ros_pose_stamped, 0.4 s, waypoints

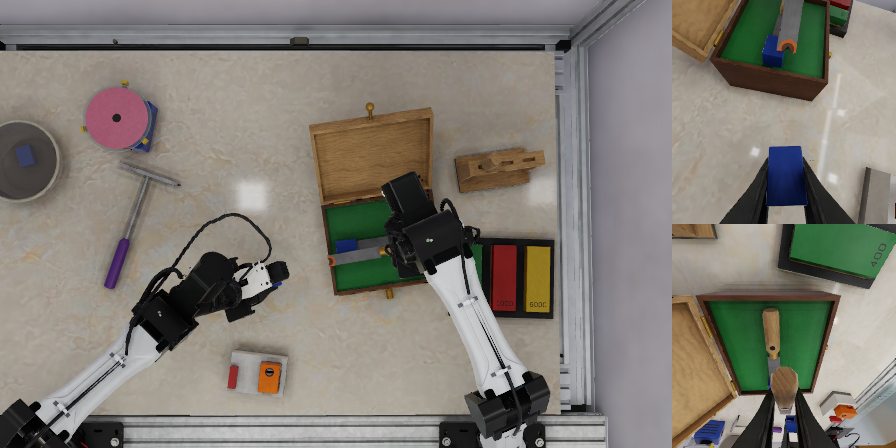R 365 -218 139, -5 8 -100, -99 -17 4, 20. L 305 19 79, 16 -67 -72, -94 -33 10, 28. Camera 355 -94 1230, 5 -1 -100, 0 -100 1
right_pose: {position: {x: 0.3650, y: -0.2182, z: 0.1388}, orientation: {x: -0.763, y: 0.645, z: 0.044, w: 0.013}}
right_gripper: {position: 0.0198}
left_pose: {position: {x: 0.3045, y: 0.0190, z: 0.0792}, orientation: {x: 0.767, y: -0.522, z: 0.273, w: 0.253}}
left_gripper: {position: 0.0278}

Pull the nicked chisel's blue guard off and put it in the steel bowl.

right_pose: {position: {x: 0.3564, y: -0.2149, z: 0.1265}, orientation: {x: -0.760, y: 0.646, z: 0.066, w: 0.036}}
right_gripper: {position: 0.0000}
left_pose: {position: {x: 0.3221, y: 0.0547, z: 0.0826}, orientation: {x: 0.800, y: -0.480, z: 0.274, w: 0.233}}
left_gripper: {position: 0.0000}
